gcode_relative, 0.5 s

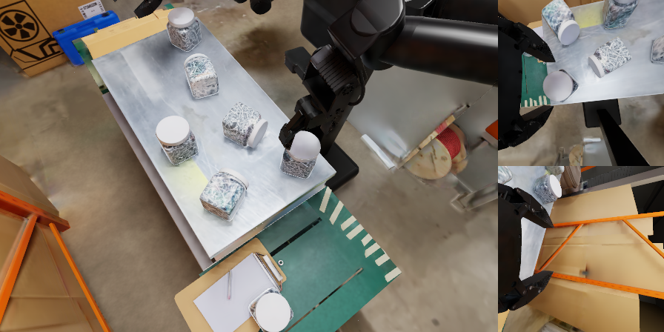R 487 -339 400, 93 25 -28, 26 -97 1, 103. L 276 261 305, 1 -1 -100, -99 16 -1, 103. Camera 619 487 929, -26 -36 -90, -82 57 2

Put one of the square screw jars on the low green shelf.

T2 G91 G1 X-1.3 Y-0.2 Z-8.7 A0.0 B0.2 C-0.1 S103.0
